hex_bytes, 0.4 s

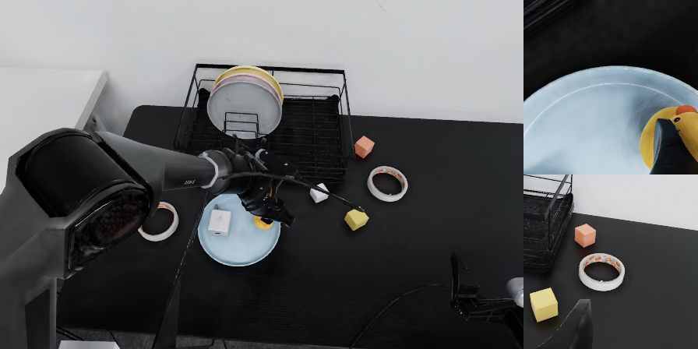R 330 438 148, 5 30 95, 99 -14 -1, 100. L 11 613 317, 16 97 21, 80 0 -61, 23. Camera 671, 0 83 56, 100 0 0

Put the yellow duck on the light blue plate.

8008008008008008000007E980C82B7F67FB807790
